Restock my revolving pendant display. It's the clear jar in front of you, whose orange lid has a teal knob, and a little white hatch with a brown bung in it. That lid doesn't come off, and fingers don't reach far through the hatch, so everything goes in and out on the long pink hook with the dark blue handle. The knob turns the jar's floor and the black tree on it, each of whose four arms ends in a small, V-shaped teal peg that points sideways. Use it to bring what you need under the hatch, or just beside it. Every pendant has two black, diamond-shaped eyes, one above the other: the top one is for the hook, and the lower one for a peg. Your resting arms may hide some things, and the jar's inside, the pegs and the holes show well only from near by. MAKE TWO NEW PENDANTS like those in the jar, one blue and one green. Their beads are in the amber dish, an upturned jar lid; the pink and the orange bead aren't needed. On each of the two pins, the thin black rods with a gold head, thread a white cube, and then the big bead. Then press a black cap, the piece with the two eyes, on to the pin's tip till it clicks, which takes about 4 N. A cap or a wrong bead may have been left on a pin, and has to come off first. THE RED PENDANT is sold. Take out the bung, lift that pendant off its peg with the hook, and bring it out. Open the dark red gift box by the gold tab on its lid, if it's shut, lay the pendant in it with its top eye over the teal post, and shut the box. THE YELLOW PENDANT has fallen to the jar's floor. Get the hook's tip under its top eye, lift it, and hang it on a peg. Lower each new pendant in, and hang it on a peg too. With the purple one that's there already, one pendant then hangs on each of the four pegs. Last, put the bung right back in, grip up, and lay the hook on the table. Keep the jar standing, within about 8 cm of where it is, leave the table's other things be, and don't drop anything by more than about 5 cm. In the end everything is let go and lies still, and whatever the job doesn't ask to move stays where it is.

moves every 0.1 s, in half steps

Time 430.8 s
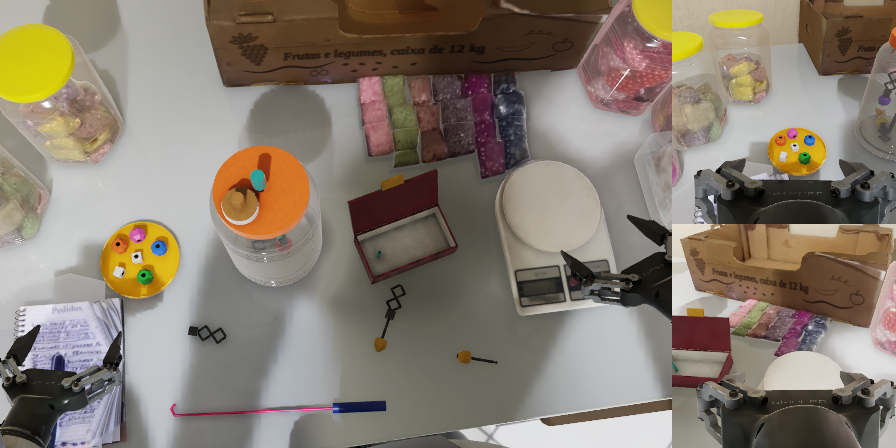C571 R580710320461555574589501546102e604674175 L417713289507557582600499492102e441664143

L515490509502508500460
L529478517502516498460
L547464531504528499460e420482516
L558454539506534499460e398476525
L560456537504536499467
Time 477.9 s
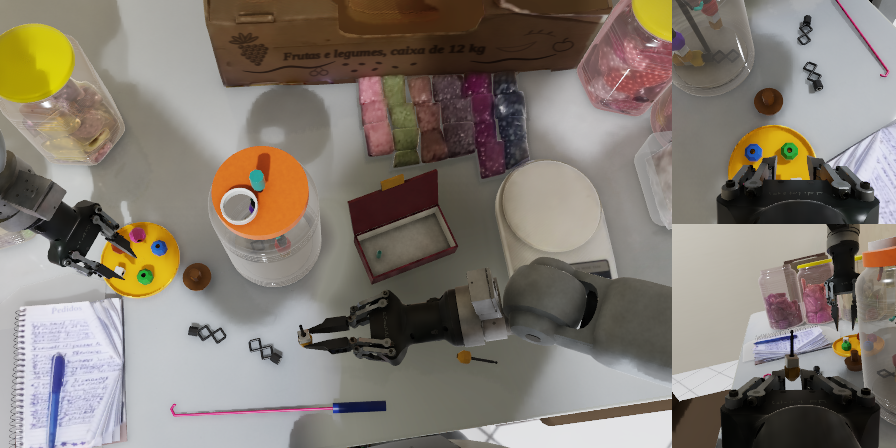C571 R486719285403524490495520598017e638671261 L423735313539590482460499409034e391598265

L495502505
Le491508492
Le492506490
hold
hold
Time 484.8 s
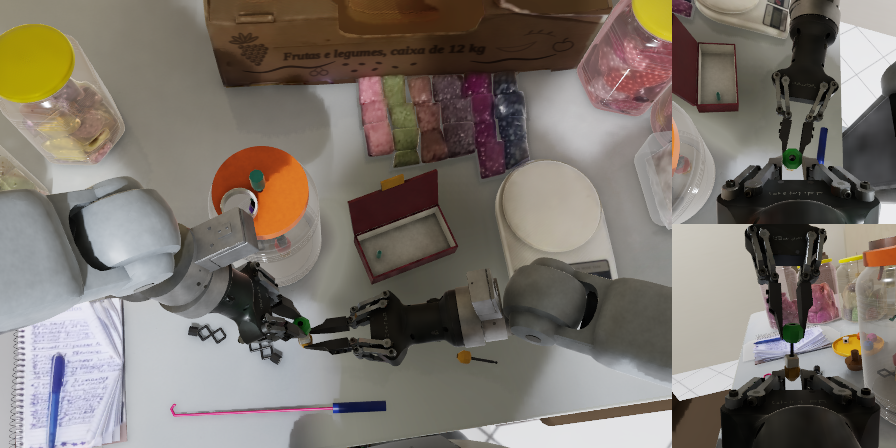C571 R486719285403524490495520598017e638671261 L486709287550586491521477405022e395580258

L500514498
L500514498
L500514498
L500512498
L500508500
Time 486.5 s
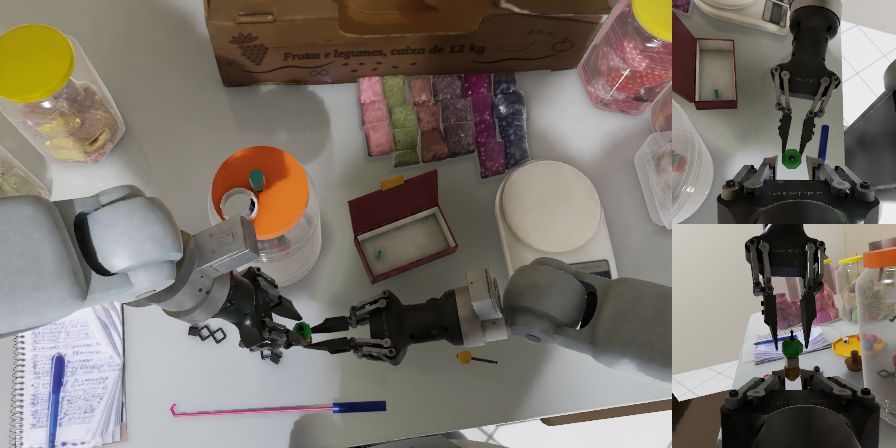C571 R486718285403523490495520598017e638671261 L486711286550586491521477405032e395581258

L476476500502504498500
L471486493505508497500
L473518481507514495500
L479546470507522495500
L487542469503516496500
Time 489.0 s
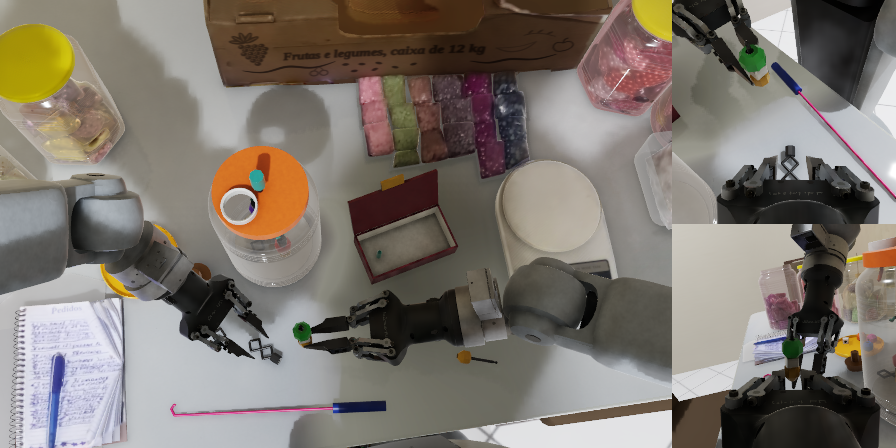C571 R486718285403523490495520598017e638671261 L471737285555576465446500416032e395603273

L500500502
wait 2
L506506499
L511514496
L516524491
L518530489
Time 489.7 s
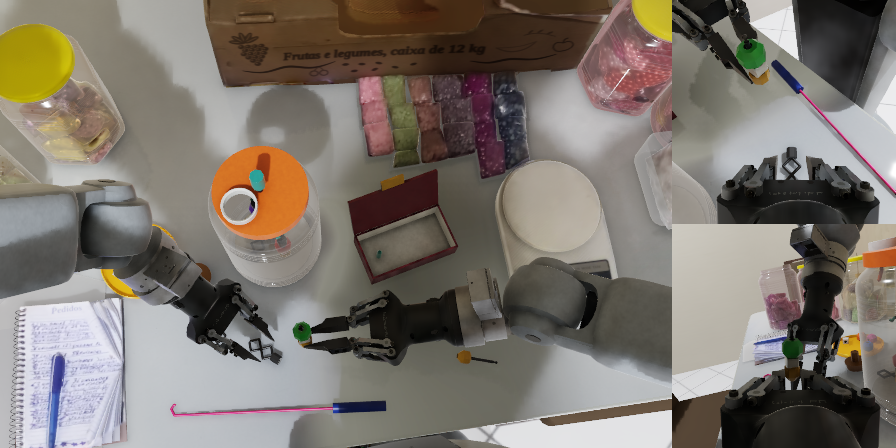C571 R486718285403523490495520598017e638671261 L473741284555576465446500416032e396605275

L521530487
L520530489
L511518494500500500474e499518504
L502506498500500500474e494510497
L497500504502498500482
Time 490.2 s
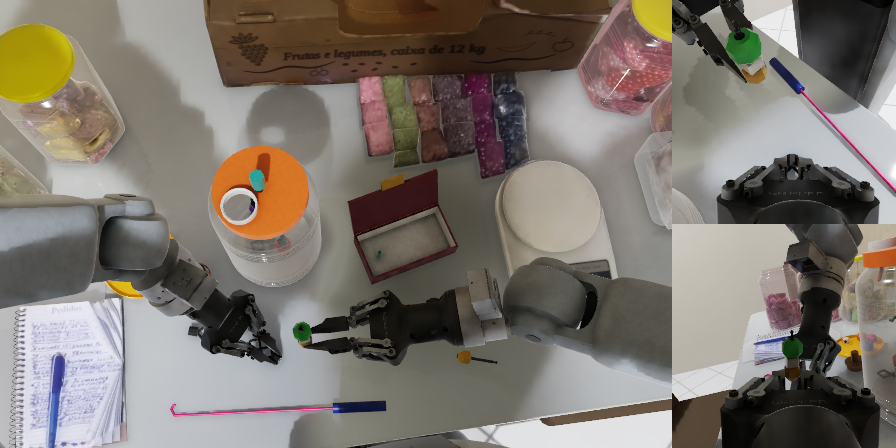C571 R486718285403523490495520598017e638671261 L476745281555576465446500416012e397609277

L497502504500498500494
L498502502500498500495
L498502502500500500495
L498480500
L498458500
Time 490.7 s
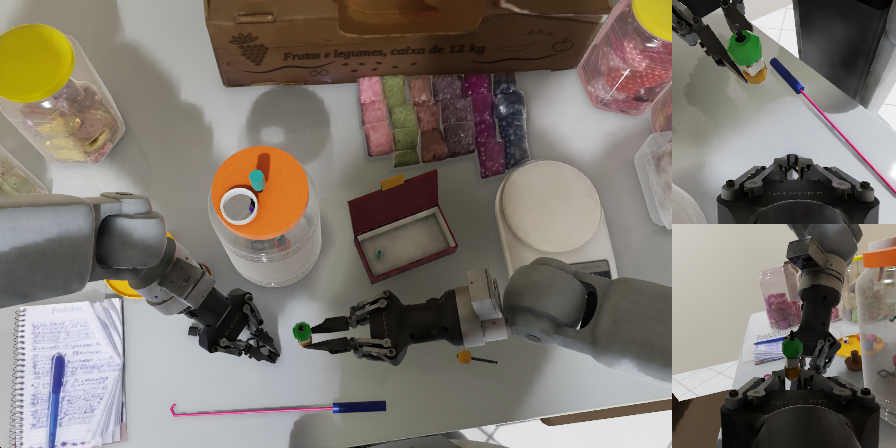C571 R486718285403523490495520598017e638671261 L476743282555576465446500416012e397608276

L502446500
L503448496
L503470496
L503490496
L501498494
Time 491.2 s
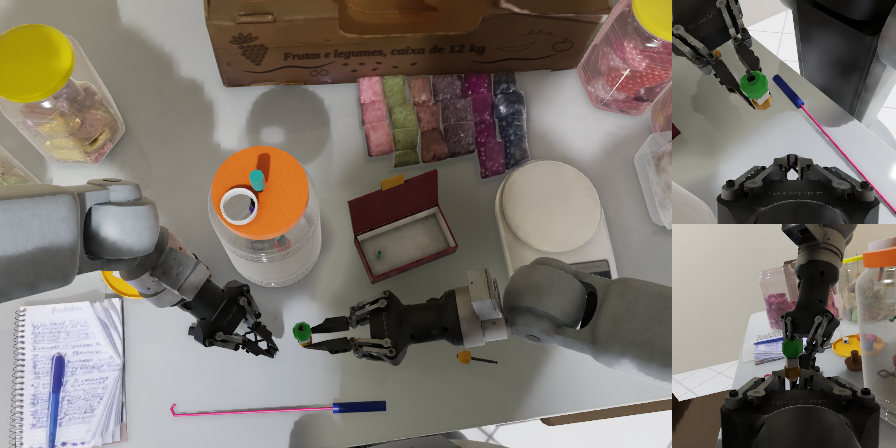C571 R486718285403523490495520598017e638671261 L476735282555576465446500416012e395602272

L501498496
hold
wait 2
R502502500490500498490 L502488502508504503490
R502506500482500497490 L502474502513510504490
R503510507477500494490 L506454501522516504490
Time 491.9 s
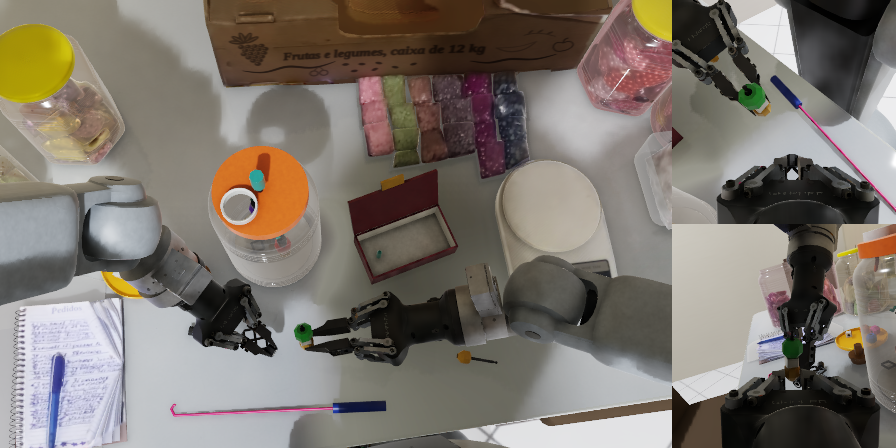C571 R487720284404524487495530595017e637671261 L476731283551580468442505419012e395598270

R501512508471500493490 L506446501526520505490
R502512511469502492490 L512442502527522507490
R503512509469502492490 L511446504529524507490
R503512509468502494490 L515450509527526507490
R502512511468502494490 L516456515527526509490
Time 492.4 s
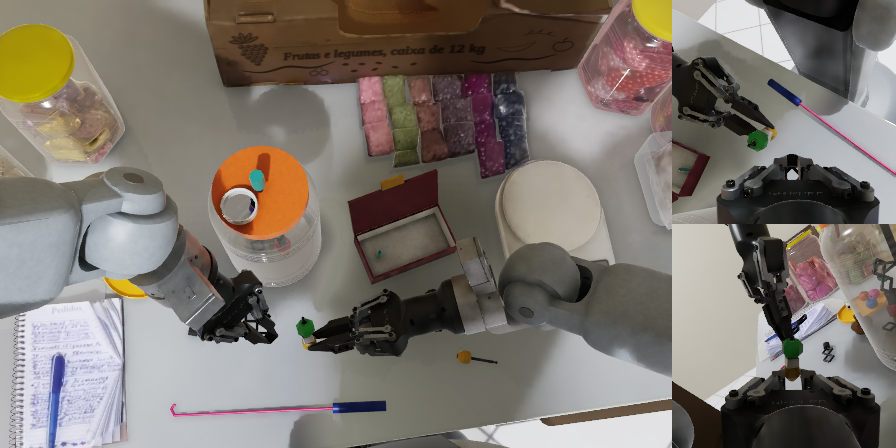C571 R487723285405525480498557582017e635673263 L477718286539590481426518435012e395586262

R502514511469502492490 L515468519525526510490e513472496
R502512511469502492490e486518500 L515476519521524510490e516480503
R503512509467502492490e486518501 L514482523521524510490
R501512508467502492490 L516482527523526510490
R501508506482500497490 L519486528522528512490
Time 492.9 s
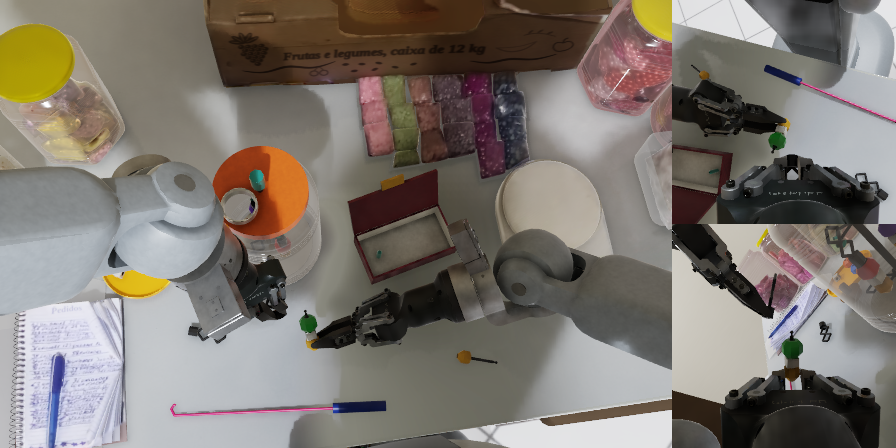C571 R488726285407525474504578563017e632676264 L480713291528595491413522455012e399579263

R499502506 L519488532522528512490
R499500504 L519490530521526510490
Re503488517 L517492527519522509490
Re503486519 L519500522516520511490
L519506520515520509490
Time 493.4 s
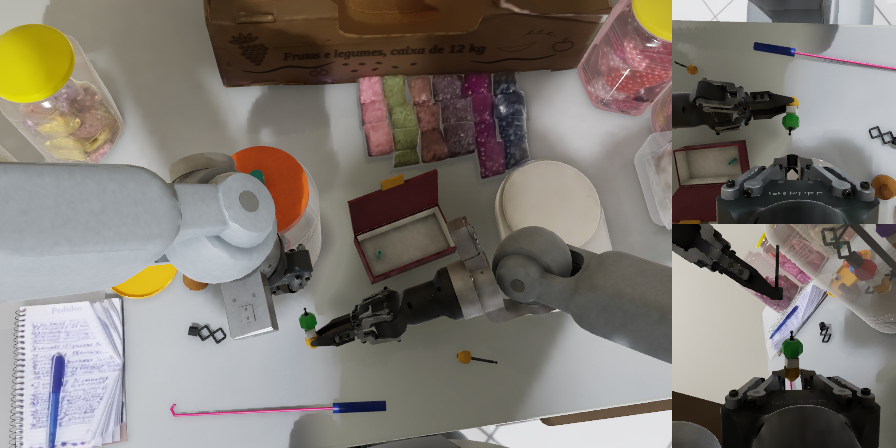C571 R488726286407525473503579561017e632675266 L484711300517598505403517481012e410574270

L515514507509514506490
L509518495502506502490
L508518491
Re503486517 L507514497
Re503484519 L504512499
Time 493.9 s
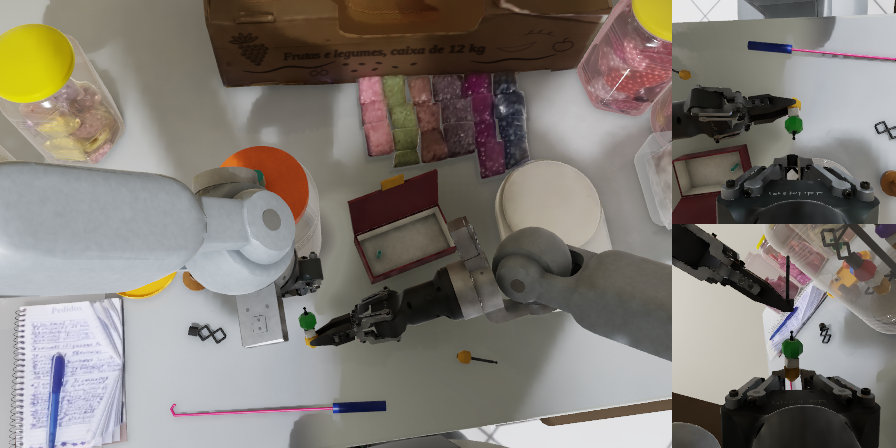C571 R488726286407525473503579561017e632674267 L486715299515599506402516485012e413575274

L504512499
L504514499502502500490
L504512499
L503506496
hold
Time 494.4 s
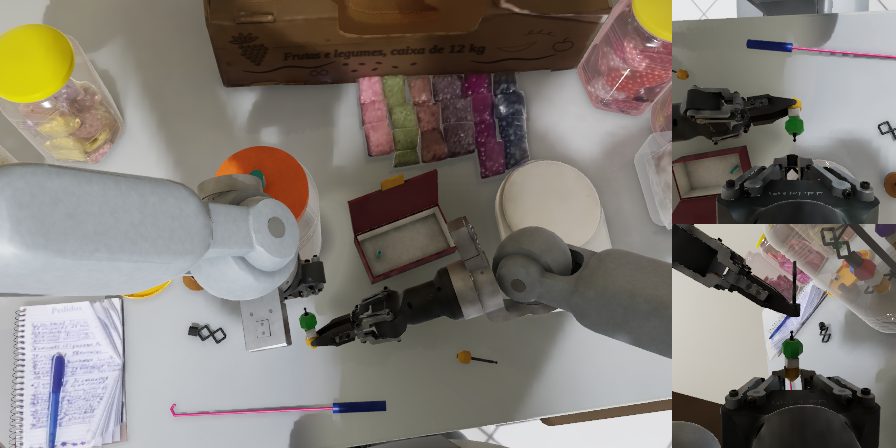C571 R488726286407525473503579561017e633673268 L486717299515599507402516486012e414576275

hold
hold
hold
L499504494
L498506489
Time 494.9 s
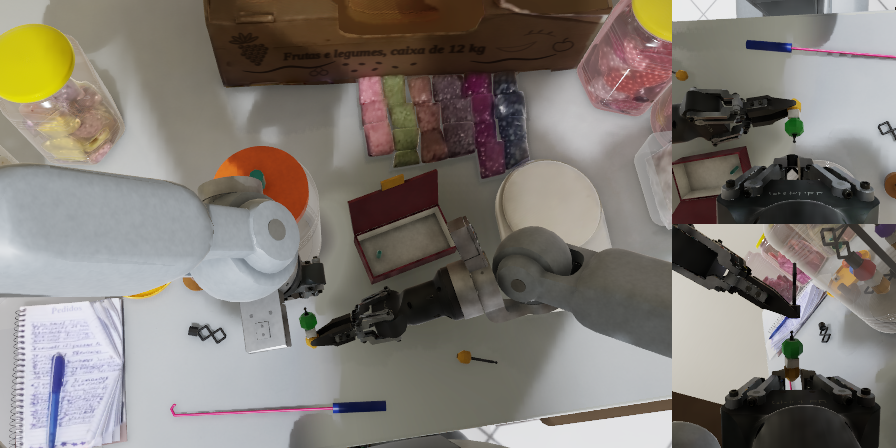C571 R488726286407525473503579561017e633673269 L486717299515599507402516486012e414576276

L499506486502500500490
L498504487
L500506486
L501506492
L501504494
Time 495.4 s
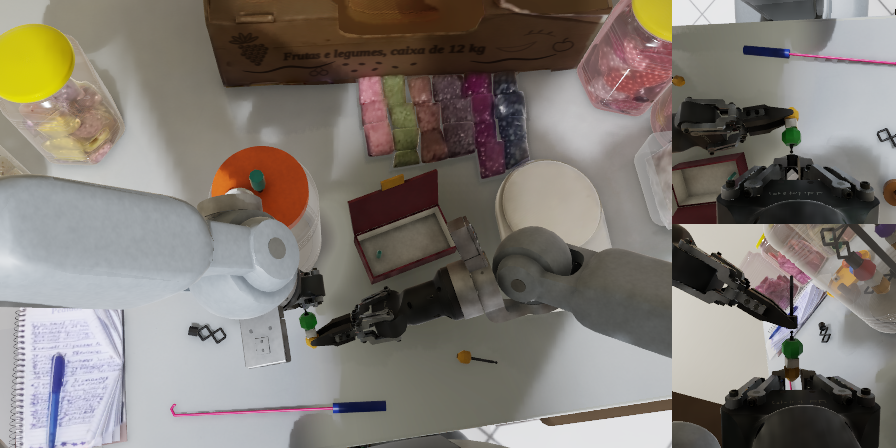C571 R488726286407525473503579561017e633673269 L486718296515599508402516486012e414577276

hold
hold
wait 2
L503504496
L504508491
L504510487
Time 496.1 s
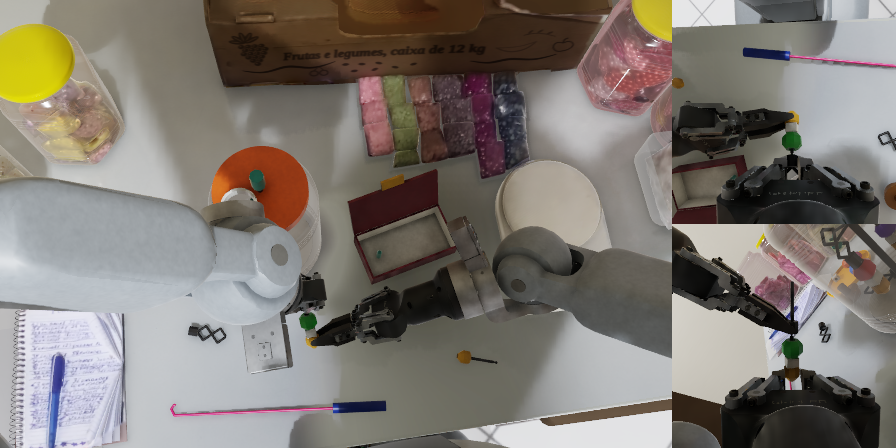C571 R488726286407525473503579561017e633673269 L487720295515599509402516486012e415577277

L503510484
L503510484
R498496500 L503510482
R498496500 L503508484
R498496500 L503508484
